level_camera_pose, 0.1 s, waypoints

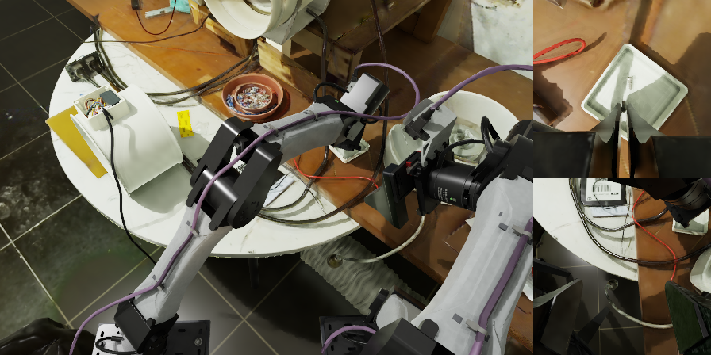R 202 487 319, -58 51 64, 74 0 67, 87. L 190 667 559, 24 73 64, 94 0 -35, 5. Camera 697, 0 83 56, 100 0 0
R550622330442551564574500567087 L547667390524573564594500465005

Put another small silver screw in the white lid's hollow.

R550622330442550564574500567087 L549666392524569568594501467000
